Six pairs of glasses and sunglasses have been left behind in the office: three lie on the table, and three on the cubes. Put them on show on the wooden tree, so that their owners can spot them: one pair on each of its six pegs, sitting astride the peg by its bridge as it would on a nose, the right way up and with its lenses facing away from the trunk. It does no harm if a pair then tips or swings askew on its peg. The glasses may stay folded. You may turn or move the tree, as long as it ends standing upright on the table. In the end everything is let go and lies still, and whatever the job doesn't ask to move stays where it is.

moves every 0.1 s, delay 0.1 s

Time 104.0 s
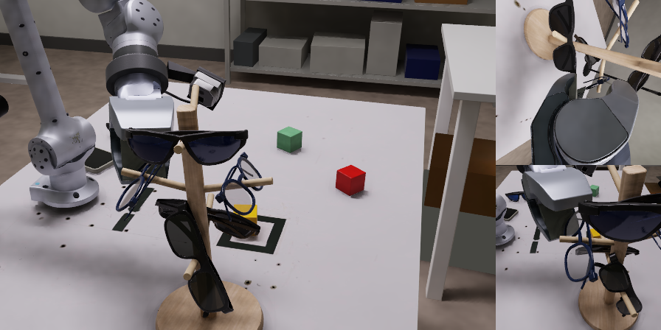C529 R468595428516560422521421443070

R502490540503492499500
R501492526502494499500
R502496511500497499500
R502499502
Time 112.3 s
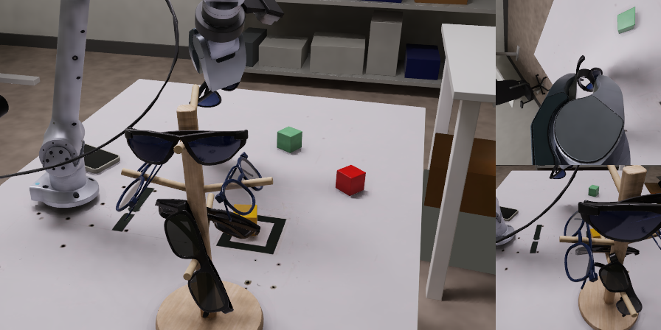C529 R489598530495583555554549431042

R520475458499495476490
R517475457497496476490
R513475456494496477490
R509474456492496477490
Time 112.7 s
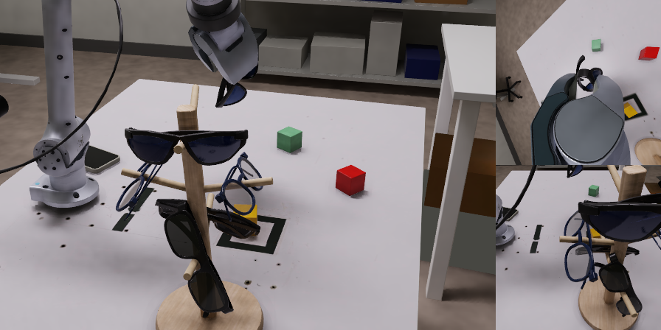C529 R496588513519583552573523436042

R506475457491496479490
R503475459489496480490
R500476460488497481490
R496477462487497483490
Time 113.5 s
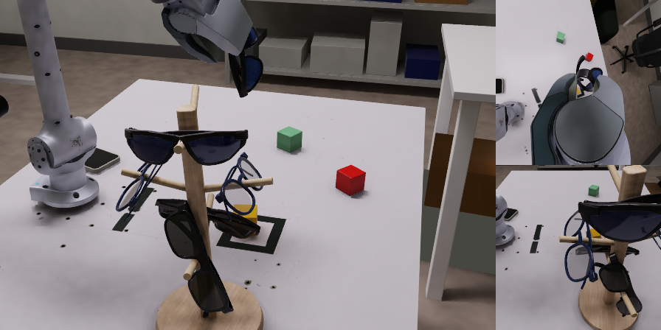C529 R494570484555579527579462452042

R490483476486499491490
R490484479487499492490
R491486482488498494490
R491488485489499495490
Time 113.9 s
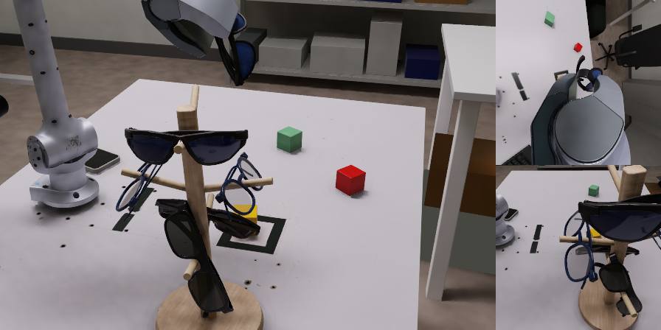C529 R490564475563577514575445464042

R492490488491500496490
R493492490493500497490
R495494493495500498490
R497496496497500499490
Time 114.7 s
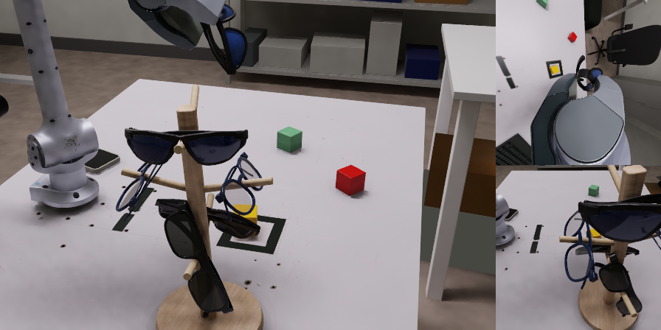C529 R487560471566575506573438472042

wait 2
R501499498498499499490
R501499495495497499490
R501499493493495499490
R501499491491494500490
R502498488490493500490
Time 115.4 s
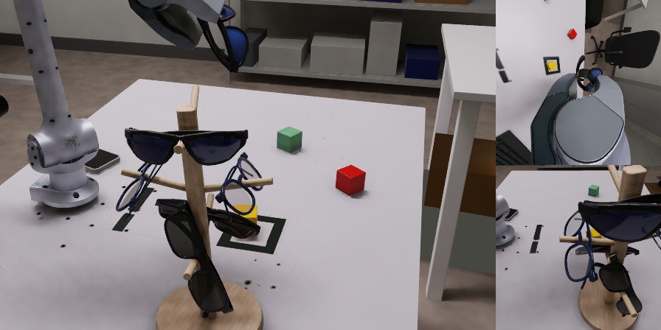C529 R487560468566575503574435484042

R503498486488492499490
R502498484486491499490
R501498483485490500490
R502498481484489501490
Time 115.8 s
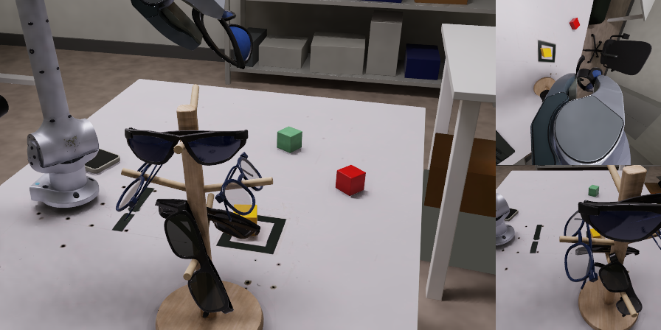C529 R488559462567574497574433509042

R502498479483488501490
R501497478482488501490
R500497477481488502490
R499498477480488502490
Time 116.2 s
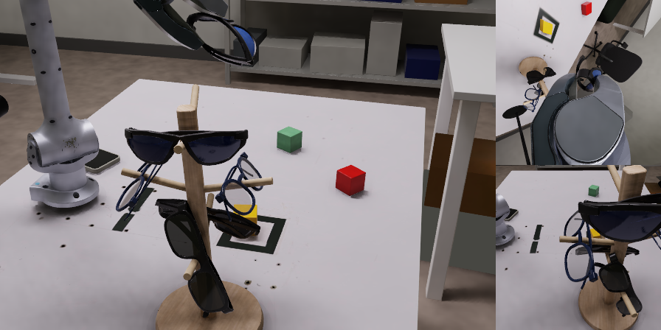C529 R488558453567574489571442541042

R499498476480487503490
R498498476481487504490
R497498476481488504490
R496498475480488505490
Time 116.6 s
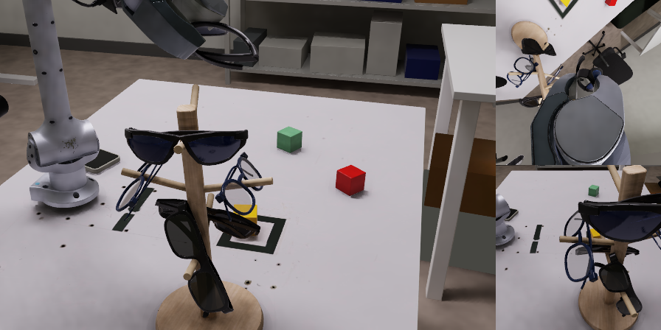C529 R487557444566573481562463569042

R496498476481487505490
R496498476481488505490
R495498477482489506490
R494498479483489507490
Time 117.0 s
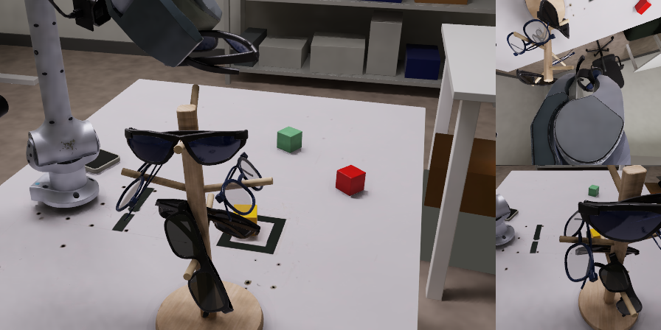C529 R486556434564571472548491587042

R494498479484490506490
R494498480486490506490
R494499482487491506490
R495499483488493506490
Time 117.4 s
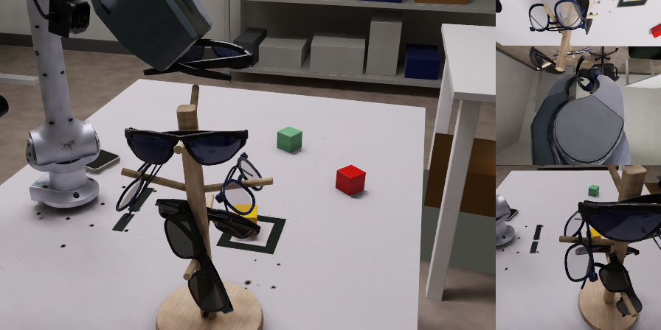C529 R483555426562571466534515593042

R495499486490494505490
R496499488492494504490
R497499490493496503490
R498500493495497502490
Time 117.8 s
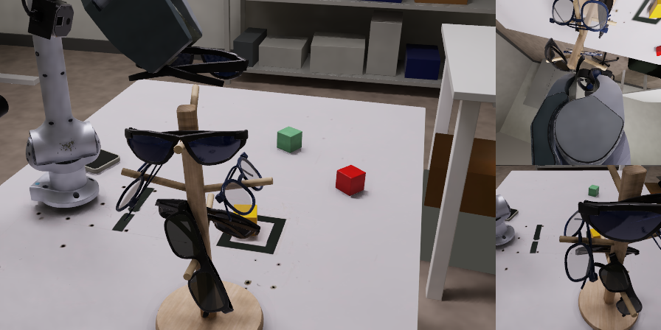C529 R481554421561570462525529592042

R499501496497498502490
hold
hold
hold
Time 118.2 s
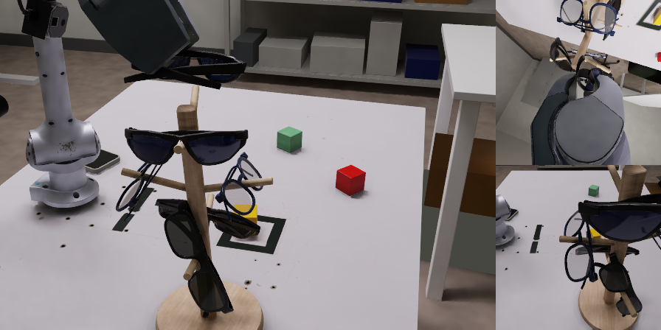C529 R481554420560570461523532592042

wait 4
R500510500503500499490
R498530499508500498490
R496537500509500499490
R496521500505501500490
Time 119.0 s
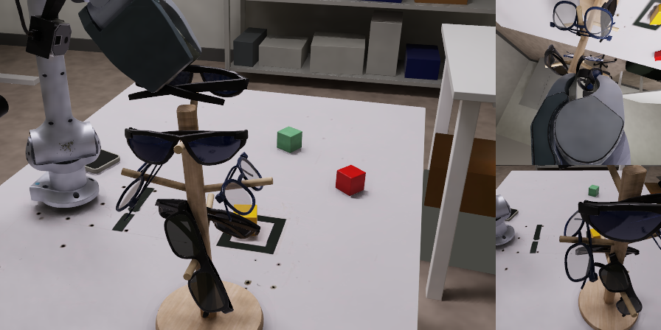C529 R481564420561572467522524594042

R498504501
hold
hold
hold
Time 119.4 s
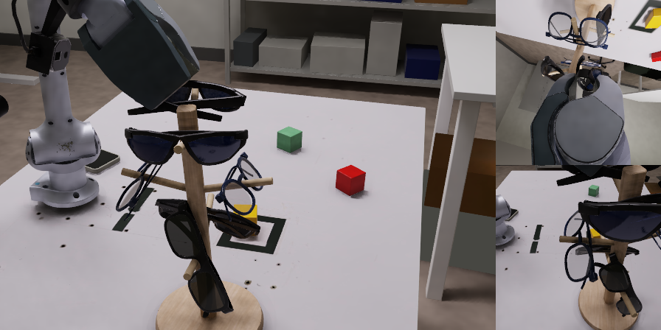C529 R481565420561572467523524594042

R499501500
R500502500
R500503500
R500503500
R500502501
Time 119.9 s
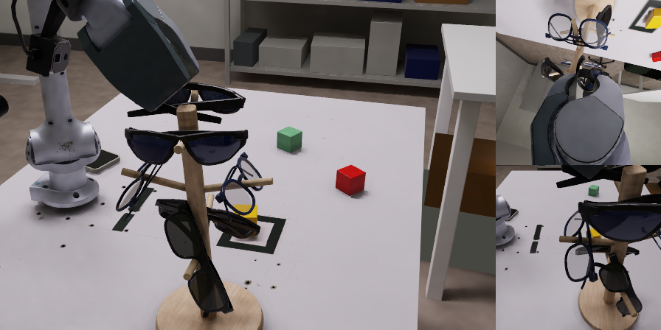C529 R481566420561572467523523594042

hold
hold
hold
hold
R500500499500499500530
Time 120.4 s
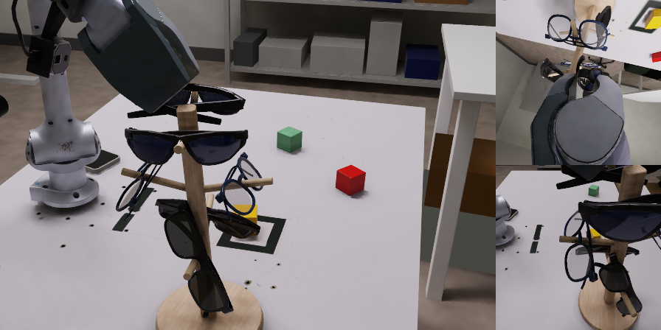C529 R480566420561572467523523594042

R500500498500499500530
R499500497500500500521
R499500497500500500505
R499499497
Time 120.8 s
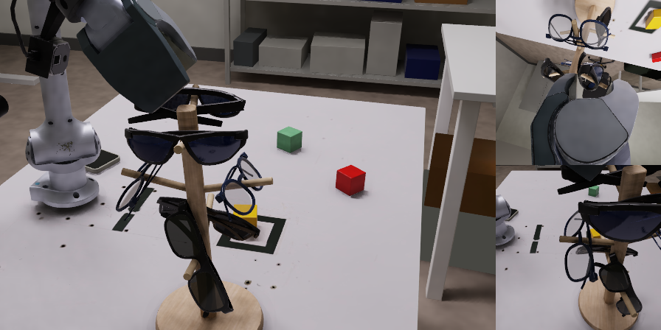C529 R480566419561572467523524594070

R500500498
hold
hold
hold
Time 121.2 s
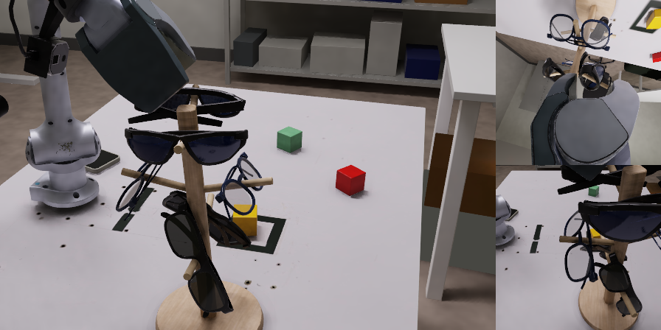C529 R480565419561572467523524594070

hold
hold
R497496499
R489486497
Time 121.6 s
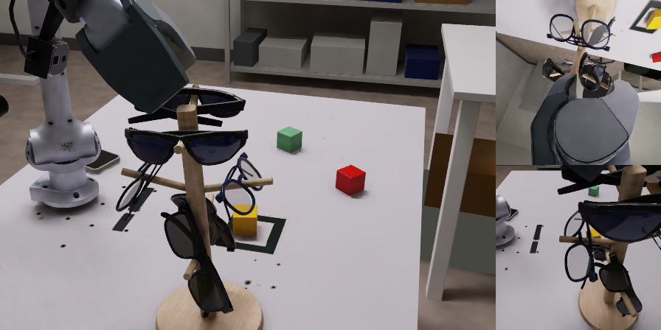C529 R480565419562572468522523595070

R480476494
R475471493
R476474495
R483483497
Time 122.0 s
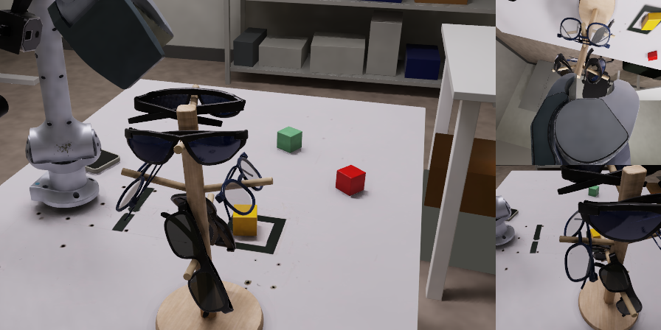C529 R472555418562572468522523595070

R493493498
R498498499
hold
hold
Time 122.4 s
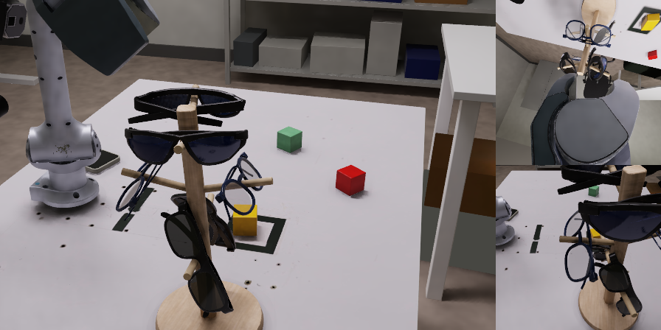C529 R470553418562572468522524595070

hold
hold
hold
hold
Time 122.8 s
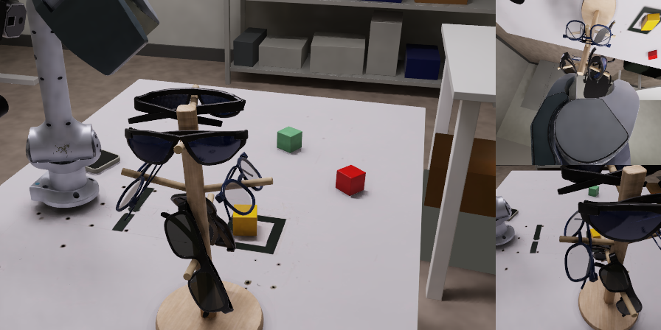C529 R470553418562572468522524595070

hold
hold
hold
hold
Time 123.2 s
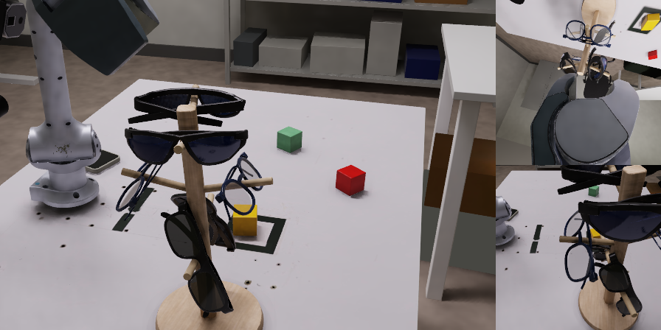C529 R470553418562572468522524595071

hold
hold
hold
hold
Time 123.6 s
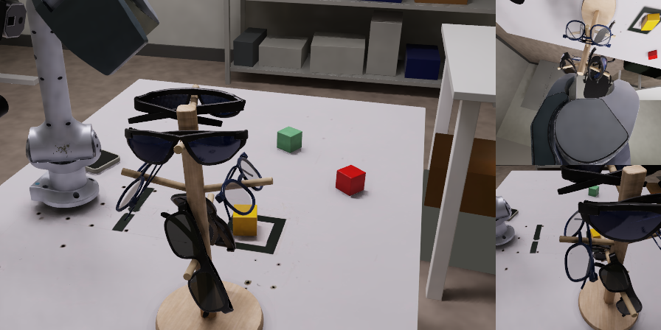C529 R470553418562572468522524595071

done
